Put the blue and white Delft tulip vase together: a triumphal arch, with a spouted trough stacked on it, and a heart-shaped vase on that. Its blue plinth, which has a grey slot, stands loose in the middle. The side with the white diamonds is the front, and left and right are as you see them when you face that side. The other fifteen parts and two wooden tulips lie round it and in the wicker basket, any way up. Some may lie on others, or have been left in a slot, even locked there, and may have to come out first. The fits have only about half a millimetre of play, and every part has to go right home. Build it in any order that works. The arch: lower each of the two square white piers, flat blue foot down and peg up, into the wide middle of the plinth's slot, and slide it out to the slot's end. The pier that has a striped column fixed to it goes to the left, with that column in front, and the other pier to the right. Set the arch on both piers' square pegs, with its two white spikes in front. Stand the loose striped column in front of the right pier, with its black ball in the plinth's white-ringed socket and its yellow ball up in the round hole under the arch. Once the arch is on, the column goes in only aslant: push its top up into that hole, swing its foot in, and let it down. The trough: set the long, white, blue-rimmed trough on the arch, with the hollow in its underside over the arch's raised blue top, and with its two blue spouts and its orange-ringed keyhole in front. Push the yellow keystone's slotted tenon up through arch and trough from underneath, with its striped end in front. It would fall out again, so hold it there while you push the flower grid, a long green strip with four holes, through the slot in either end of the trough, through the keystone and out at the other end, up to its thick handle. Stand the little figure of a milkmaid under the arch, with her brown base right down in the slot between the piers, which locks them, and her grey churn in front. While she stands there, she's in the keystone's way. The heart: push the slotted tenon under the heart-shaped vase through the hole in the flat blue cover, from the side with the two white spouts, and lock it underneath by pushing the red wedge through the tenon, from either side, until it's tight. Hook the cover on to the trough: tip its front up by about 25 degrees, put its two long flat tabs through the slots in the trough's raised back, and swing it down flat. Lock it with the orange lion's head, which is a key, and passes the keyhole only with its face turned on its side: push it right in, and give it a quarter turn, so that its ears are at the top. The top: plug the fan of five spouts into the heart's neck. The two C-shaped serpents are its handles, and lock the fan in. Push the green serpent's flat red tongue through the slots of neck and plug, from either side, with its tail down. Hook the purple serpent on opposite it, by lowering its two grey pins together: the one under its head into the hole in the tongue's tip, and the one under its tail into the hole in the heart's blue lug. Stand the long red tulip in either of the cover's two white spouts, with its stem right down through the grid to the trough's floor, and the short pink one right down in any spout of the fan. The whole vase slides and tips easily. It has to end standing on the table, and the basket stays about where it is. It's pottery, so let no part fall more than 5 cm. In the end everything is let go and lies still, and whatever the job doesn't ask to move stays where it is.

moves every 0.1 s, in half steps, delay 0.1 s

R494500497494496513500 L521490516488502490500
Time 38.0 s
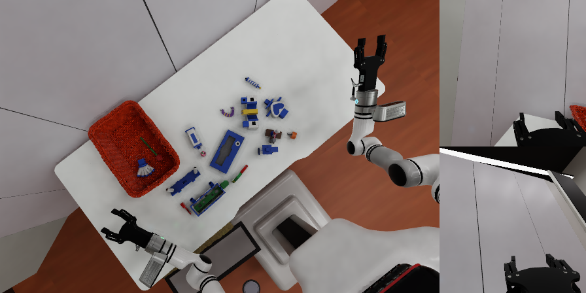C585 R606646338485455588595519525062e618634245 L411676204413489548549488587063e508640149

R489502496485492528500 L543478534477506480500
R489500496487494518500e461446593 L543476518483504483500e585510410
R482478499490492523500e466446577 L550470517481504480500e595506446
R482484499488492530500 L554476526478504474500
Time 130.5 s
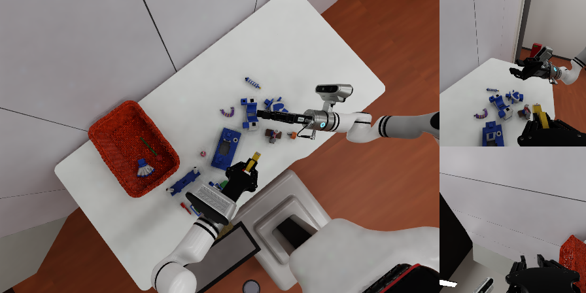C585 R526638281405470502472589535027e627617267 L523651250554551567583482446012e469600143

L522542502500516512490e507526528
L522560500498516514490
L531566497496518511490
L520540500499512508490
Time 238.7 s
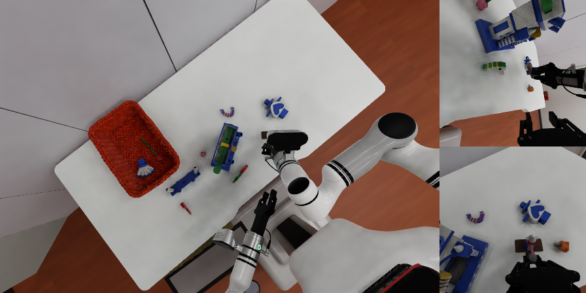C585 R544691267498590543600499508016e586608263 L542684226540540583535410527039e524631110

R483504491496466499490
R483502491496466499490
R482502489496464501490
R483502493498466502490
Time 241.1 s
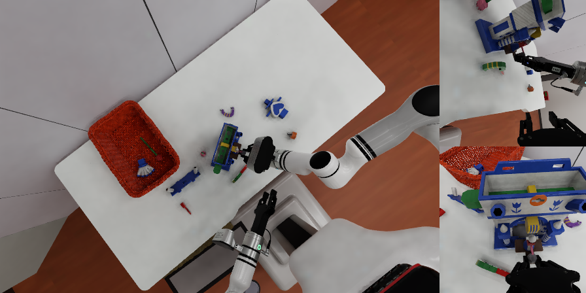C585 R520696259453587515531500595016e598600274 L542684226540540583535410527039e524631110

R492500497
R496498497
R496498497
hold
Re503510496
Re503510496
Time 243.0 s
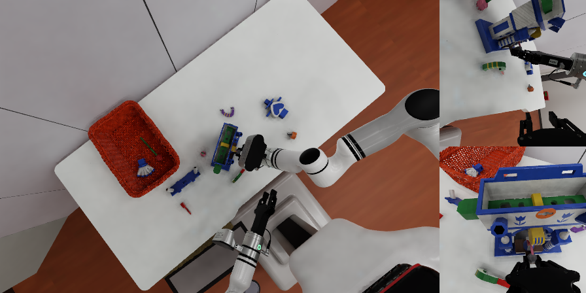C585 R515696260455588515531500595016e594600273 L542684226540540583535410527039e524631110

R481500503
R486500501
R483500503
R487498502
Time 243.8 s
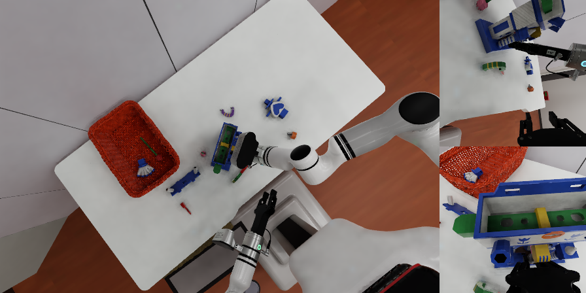C585 R510697261454588515531500595016e590599271 L542684226540540583535410527039e524631110

R500512498
R503514496
R503518496
R503516496
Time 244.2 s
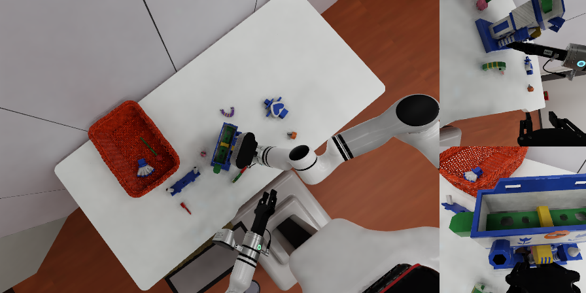C585 R510698262454587515531500595016e590600270 L542684226540540583535410527039e524631110

R503508496
R503504496
R503504496
R503504496
R503504496
R503504496
R503504496
R503504496
R503504496
R503504496
R503504496
R503504496
R503504496
R502498498
R500492498
R500488500502500498490
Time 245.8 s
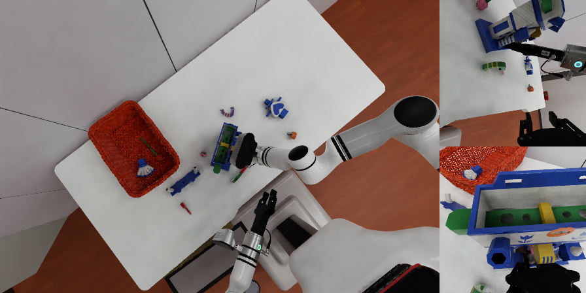C585 R510699261454588515531500595016e590601270 L542684226540540583535410527039e524631110

R498484502
R498490502
R498496502
R504496501
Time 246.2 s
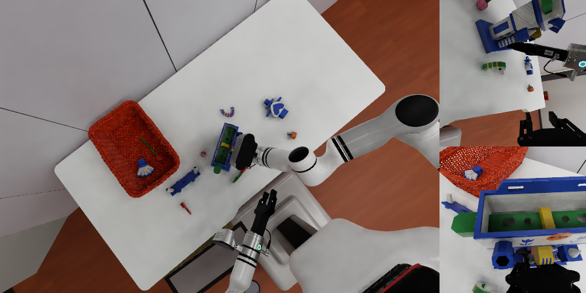C585 R510698261455588516531499595016e589600270 L542684226540540583535410527039e524631110

R509496497
R517498495
R523500494
R519502497
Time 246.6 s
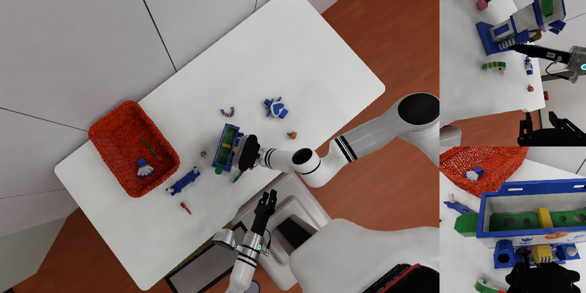C585 R512697260454587516531499595016e591600271 L542684226540540583535410527039e524631110

R517504497
R519504497
R521502498
R519502497
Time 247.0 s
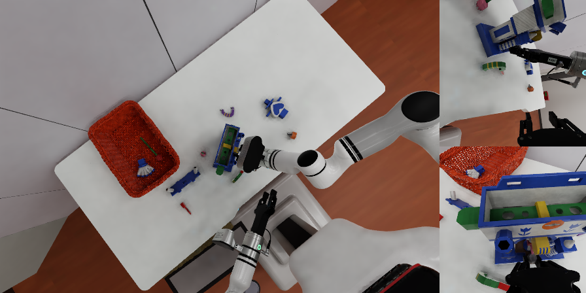C585 R515697259454587516531499595016e593600272 L542684226540540583535410527039e524631110

R516502499
R518502499
R514502499
R508502501
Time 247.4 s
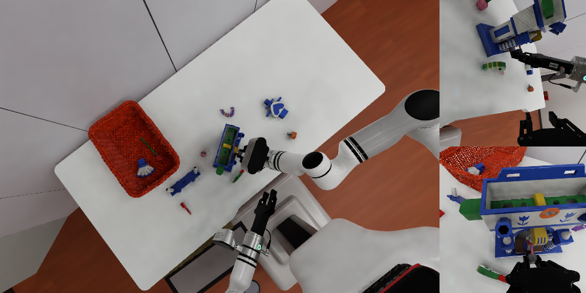C585 R517697258454587516531499595016e595600273 L542684226540540583535410527039e524631110

R506502503
R506502503
R504502503
R504502503
R504502503
R504502503
R504502503
R504502503
R504502503
R504502503
R504502503
R504502501
R508500501499498496490
R514498501499494494490
R512498500499494494490
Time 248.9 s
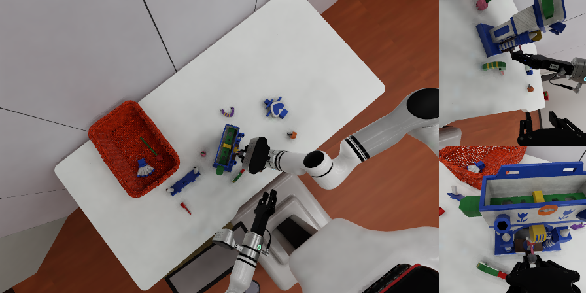C585 R519696259455588515529499596016e595600273 L542684226540540583535410527039e524631110

R504498499
hold
hold
hold
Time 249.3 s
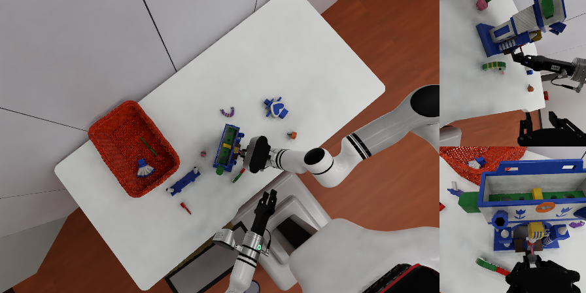C585 R520696259457589514528499596016e595598274 L542684226540540583535410527039e524631110

R499498496499500504490
R501498492497502506490
R499498496
R496496497
R490496500
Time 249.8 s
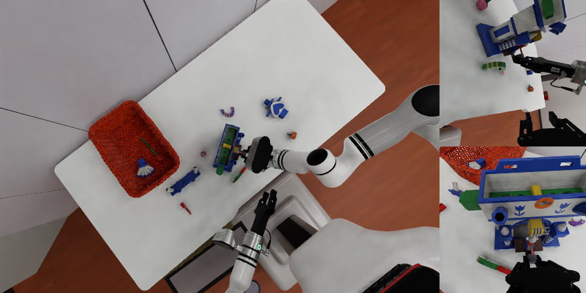C585 R521697258456589513529500596016e597599274 L542684226540540583535410527039e524631110

R483496503
R475496504
R469496501
R467498502
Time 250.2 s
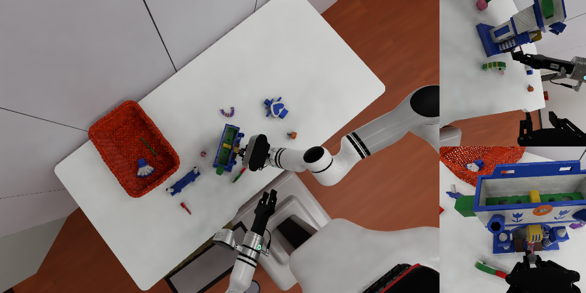C585 R519697259456589513529500596016e595598274 L542684226540540583535410527039e524631110

R465498502
R476496500
R480496498
R478498498
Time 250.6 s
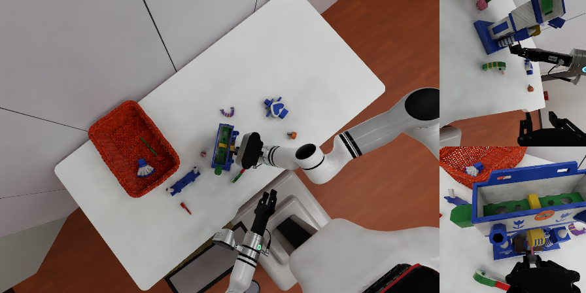C585 R515697261456589513529500596016e592598273 L542684226540540583535410527039e524631110

R482498497
R489496494
R491502494
R491510494
